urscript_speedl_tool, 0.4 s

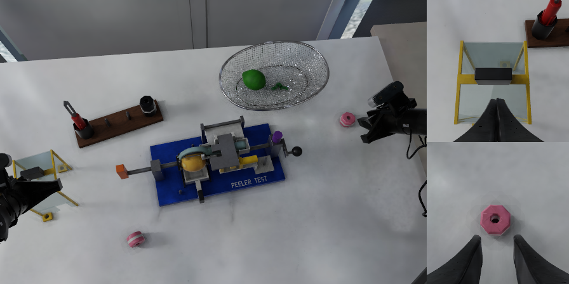R 393 815 429, -34 80 49, 80 -2 60, 27. L -379 707 218, -18 81 56, 95 1 30, 0. Camera 893, 0 91 41, 100 0 0

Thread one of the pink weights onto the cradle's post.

speedl(in_tool([-0.001, -0.002, 0.000, 0.00, 0.00, 0.00]), a=5) # right
rq_move(185) # right
speedl(in_tool([0.000, 0.000, 0.000, 0.00, -0.01, 0.00]), a=5) # left
rq_move(255) # left
